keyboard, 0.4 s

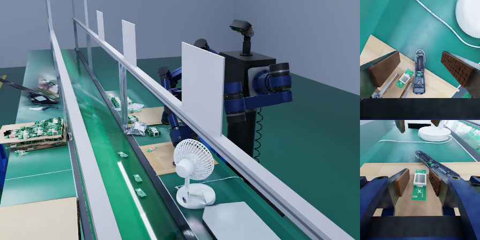R 36 820 1657, 29 54 -79, -94 -1 -35, 38. L 68 774 1568, 21 97 -15, -58 0 -81, 74. Camera 846, 0 34 94, 100 0 0

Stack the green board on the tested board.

R> f2 x38 L> z2
